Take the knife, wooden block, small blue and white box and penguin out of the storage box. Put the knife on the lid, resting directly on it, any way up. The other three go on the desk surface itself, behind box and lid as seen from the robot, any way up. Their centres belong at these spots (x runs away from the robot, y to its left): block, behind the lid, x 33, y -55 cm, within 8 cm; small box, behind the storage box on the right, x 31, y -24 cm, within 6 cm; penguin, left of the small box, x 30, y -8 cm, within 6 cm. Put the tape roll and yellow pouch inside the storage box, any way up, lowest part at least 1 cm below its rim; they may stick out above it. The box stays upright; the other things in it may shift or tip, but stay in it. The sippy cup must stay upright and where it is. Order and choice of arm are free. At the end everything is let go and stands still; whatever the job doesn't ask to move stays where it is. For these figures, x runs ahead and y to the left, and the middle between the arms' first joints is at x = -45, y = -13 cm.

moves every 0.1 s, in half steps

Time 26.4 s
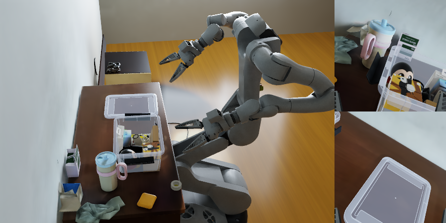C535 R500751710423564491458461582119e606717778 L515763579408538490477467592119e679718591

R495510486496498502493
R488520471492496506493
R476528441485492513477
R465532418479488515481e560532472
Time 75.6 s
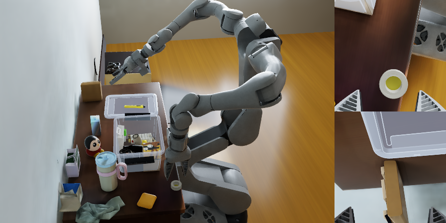C535 R423775735424565502496499400088e558693775 L511793554496599511595501531069e582657529

L504500504
L504500502
hold
hold
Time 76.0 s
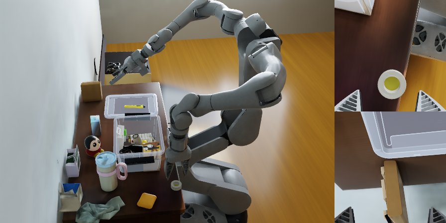C535 R423775735424565502496499400088e558693775 L511793554496599511595500531069e582658529

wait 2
L500518504
L502536506
L506554508
L505562510
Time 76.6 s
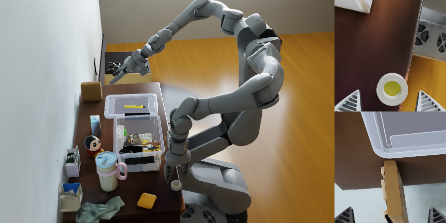C535 R423775735424565502496499400088e558693775 L511800555495599511595501532069e579660529

L506554508
L508542506
L502528504
L500522504e492514498
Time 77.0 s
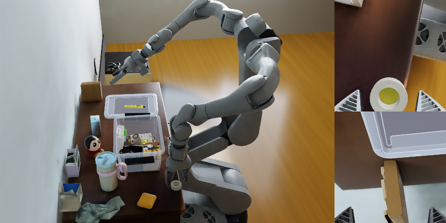C535 R423775735424565502496499400088e558693775 L511807556496599511595500531069e575662530

L498516504
L504516500
L500508498500500500495
L496502500500500502495
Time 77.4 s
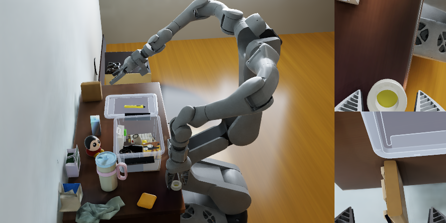C535 R423775735424565502496499400088e558693775 L512809556497599511595499531065e574664530

L496498502500500502492
L496498500500500502492
L494498498500500502492
L496500500500500500492
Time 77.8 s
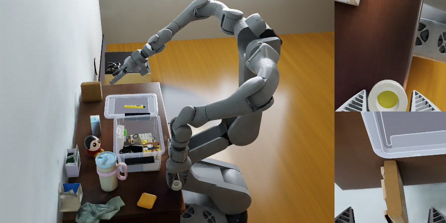C535 R423775735424565502496499400088e558693775 L512809556496599511595500531052e574664530

L496500500500500500492
L498500500500500500492
L500500502500500500492
L500500502500500500495
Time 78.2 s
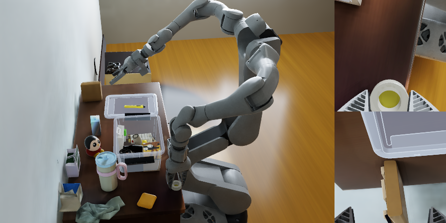C535 R423774735424565502496499400088e558693775 L512809556496599511595500531048e574663530

L500500502500500500495
L500500500500500500506
hold
hold
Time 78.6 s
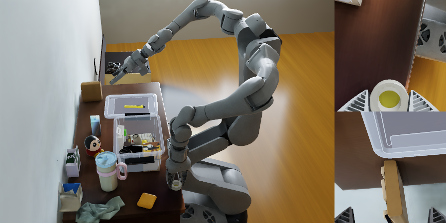C535 R423774735424565502496499400088e558693775 L512809556496599511595500531048e575663530

hold
L500480500
L502460498
L498422492
L492392492
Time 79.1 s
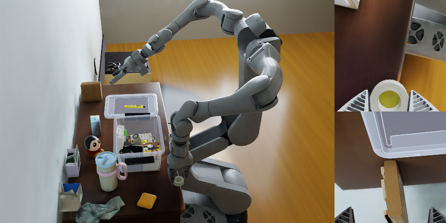C535 R423774735424565502496499400088e558693775 L514799556498599511595498531048e580660529

L480366493
L478354493e562476494
L443370515500502506500e503450512
L418394539502506504500
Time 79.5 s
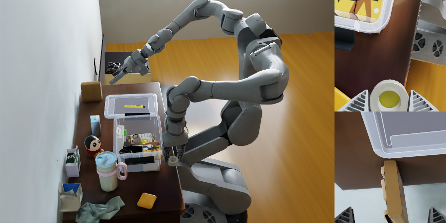C535 R423774735424565502496499400088e558693775 L505772559495599513595501530048e584653531

L417458547498510498500
L407498560496512496500
L404518566496512494500
L400520568498512496500
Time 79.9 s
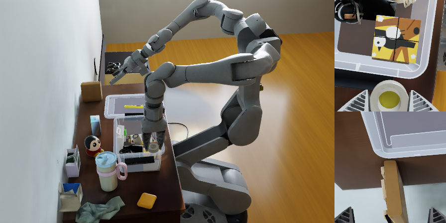C535 R423774735424565502496499400088e558693775 L484767572496599513597501523048e563644544

L398518570498512496500
L396514570498510496500
L412546565498510496500
L425580559500510498500
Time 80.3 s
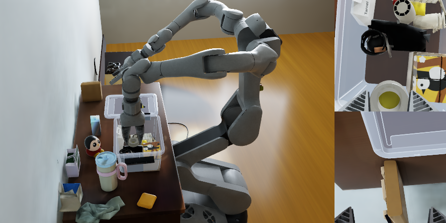C535 R423774735424565502496499400088e558693775 L463772585497599512599501517049e543649560

L464616536500506496500
L491636519
L504626508
L506606508
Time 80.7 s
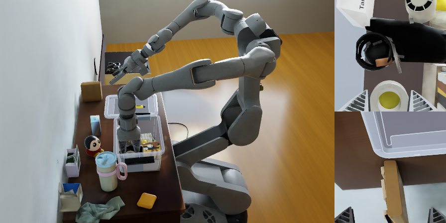C535 R423774735424565502496499400088e558693775 L460795589498599512599500515049e533663567

L502576506e488554501
L502554504e492542498
L508544496
L504534496
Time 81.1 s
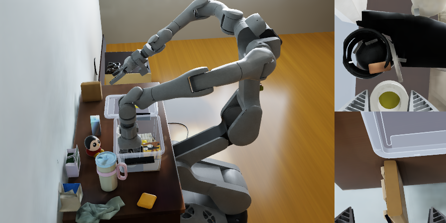C535 R423774735424565502496499400088e558693775 L460806590499599512599499515049e531671568

L500520500
L498512500
L496504498500500502514
L496500498500500502510
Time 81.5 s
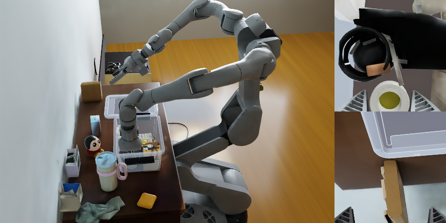C535 R423774735424565502496499400088e558693775 L460808590499599512599500515056e531672568

L498500498500500500505
hold
hold
hold
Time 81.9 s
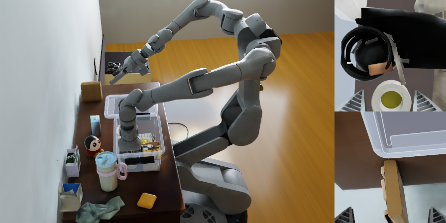C535 R423774735424565502496499400088e558693775 L460808590498599512599500515058e531672568

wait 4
L500480500
L500462498
L498424494
L500396492
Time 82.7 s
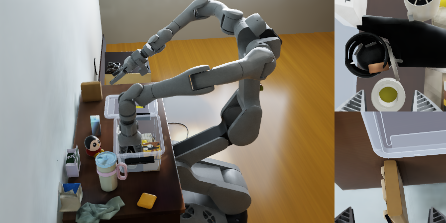C535 R423774735424565502496499400088e558693775 L461798590499599512599499514058e533666566

L495372490
L495362490
L504372466498504502500
L516388439496512502500e550442459
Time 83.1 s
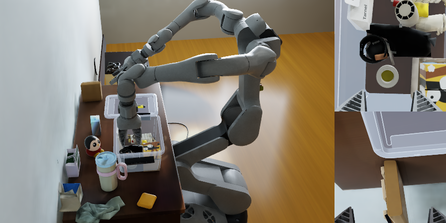C535 R423774735424565502496499400088e558693775 L462774585500599511599499511058e540653561

L530430406496522504507e557462443
L541468387496528504507
L547484379494530502509
L545488383494530502507
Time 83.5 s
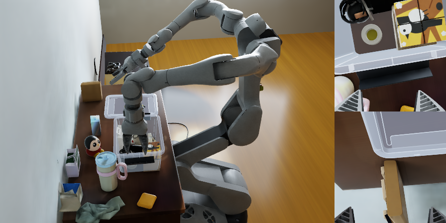C535 R423774735424565502496499400088e558693775 L471768562500600506600500491067e550649550

L547496383494530500509
L547500383496532500507
L538540398498524502506
L529578416498514502500
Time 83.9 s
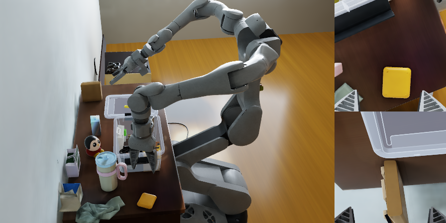C535 R423774735424565502496499400088e558693775 L480773540500600502596500471076e557653542

L517602453500506500500e478536501
L507608478e463540514
L496576494
L502556498
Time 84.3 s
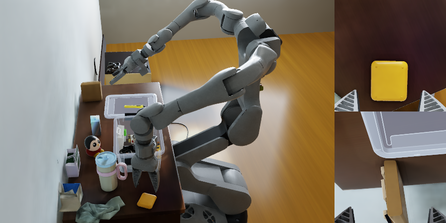C535 R423774735424565502496499400088e558693775 L481791534501600502595500470076e553660543

L500528498
L498510500
L496502502
L496500502
L496500502
L496500502
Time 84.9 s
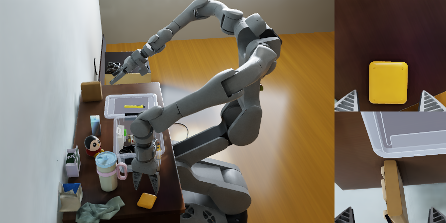C535 R423774735424565502496499400088e558693775 L481793534501600502595500469076e552662543

hold
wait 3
L500518500
L500536502
L502554500
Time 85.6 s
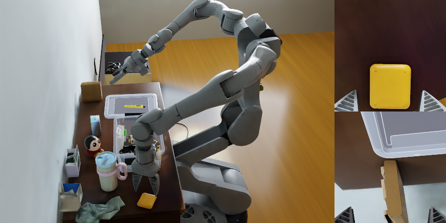C535 R423774735424565502496499400088e558693775 L481798535500600502595501469076e550663544

L502562500498502500500
L504552498
L504538498
L502526498
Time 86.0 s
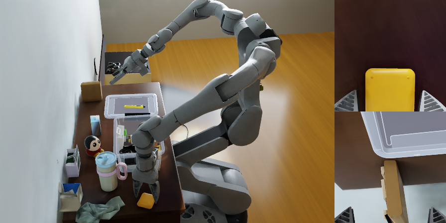C535 R423774735424564502496499400088e558693775 L481807535500600501595500468076e547668545

L502520498
L500514498
L500510500
L500506500500500500495
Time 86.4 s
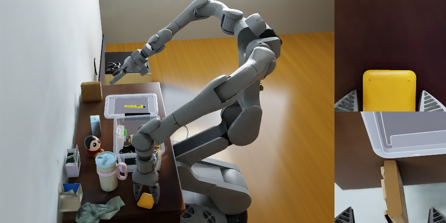C535 R423774735424564502496499400088e558693775 L481809535500600501595500469075e546670546

L500502500500500500495
L500500500500500500492
L500500500500500500492
L500500500500500500492
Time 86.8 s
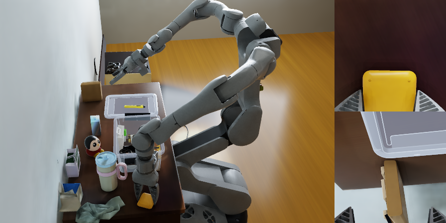C535 R423774735424564502496499400088e558693775 L481809535500600501595500469063e546670546

L500500500500500500492
L500500500500500500492
L500500500500500500492
L500500500500500500492
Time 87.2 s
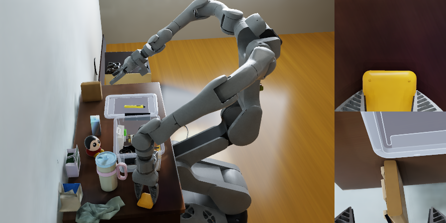C535 R423774735424564502496499400088e558693775 L481809535500600501595500469059e546670546

L500500500500500500495
L500500500500500500506
hold
hold
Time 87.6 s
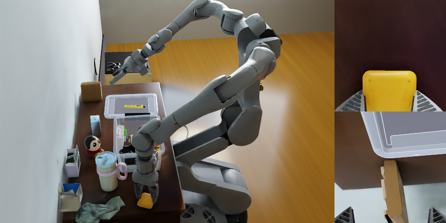C535 R423774735424564502496499400088e558693775 L481809535500600501595500469059e547670546

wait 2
L500482500
L500464500
L500430496
L500404494
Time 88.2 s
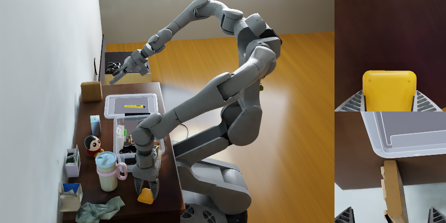C535 R423774735424564502496499400088e558693775 L482800535501600502595500468059e550665544

L496380496
L494368498
L489370519500496502500
L484376535500494502500
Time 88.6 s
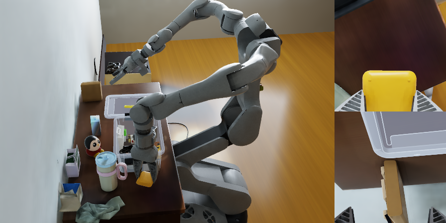C535 R423774735424564502496499400088e558693775 L481776537501600501595499469059e556653543

L474418576500486502500
L466458606500480500500
L469484620500478498500
L471496620498478498500
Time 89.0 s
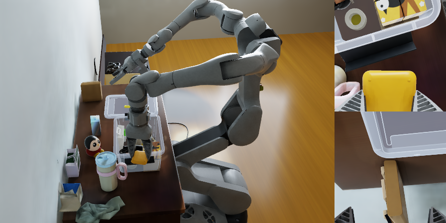C535 R423774735424564502496499400088e558693775 L474767559500600502599500483059e553646550

L471504620498478500500
L471504620498480500500e450482573
L473504620498480498500e447488583
L469502620498480498500
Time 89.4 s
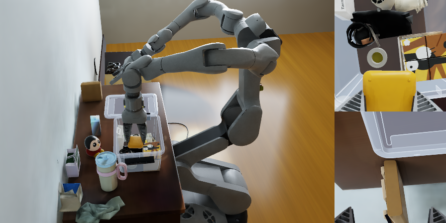C535 R423774735424564502496499400088e558693775 L467767584499600502600501499059e543644563

L469520616498478498500
L472538610498476498500
L485576579498486498500
L495608546
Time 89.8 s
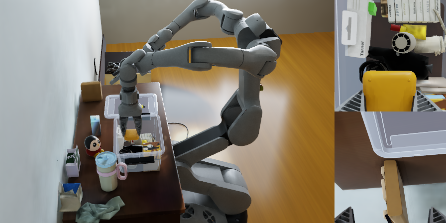C535 R423774735424564502496499400088e558693775 L461776603499600502599501511059e534650577

L503606520
L507590510
L506566504
L504548506
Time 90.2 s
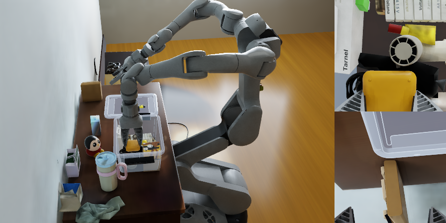C535 R423774735424564502496499400088e558693775 L461792605500600501599500511059e529660580

L502534504
L500528502
L500518500
L500512500e500512492
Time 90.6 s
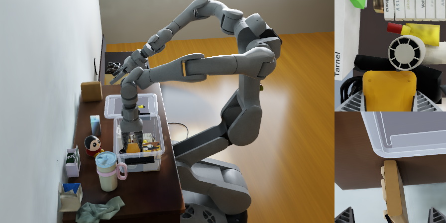C535 R423774735424564502496499400088e558693775 L461797605500600502599500511059e528663581

L500508500500500500518
L508508498500498498518
L508504498500498498511
L506502498
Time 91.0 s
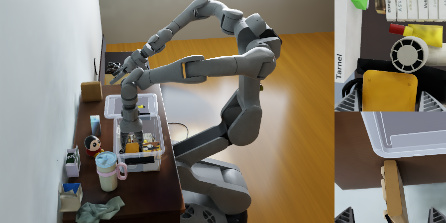C535 R423774735424564502496499400088e558693775 L461797605499600502599501511075e528664580

L504502500
L504502500
L504500500
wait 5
L500482500
L500464500
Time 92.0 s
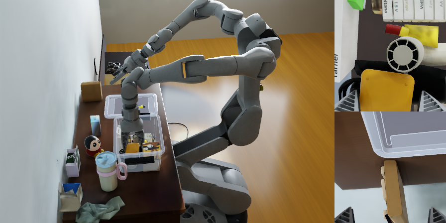C535 R423774735424564502496499400088e558693775 L462796606500600502599499511075e529662580

L496428498
L494402496
L498382492
L507372490
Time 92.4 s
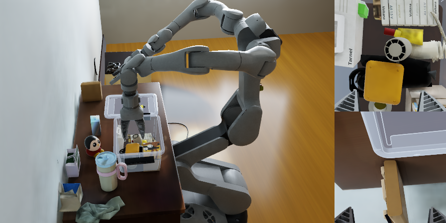C535 R423774735424564502496499400088e558693775 L464777605501600502599499511075e533652577

L525388478500500504515
L540408468500500504515
L538440470500500502513
L527460476500498502507
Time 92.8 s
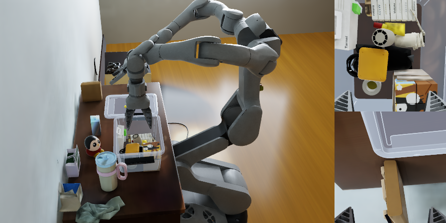C535 R423774735424564502496499400088e558693775 L471762600500600502599499511092e542640570

L513482487
L500492494
L496496498
L496498498
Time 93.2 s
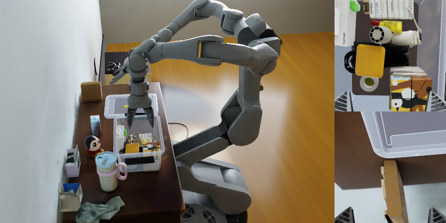C535 R423774735424564502496499400088e558693775 L473761600500600502599500512094e543639568

L496498498
L496498498
L498498498
hold
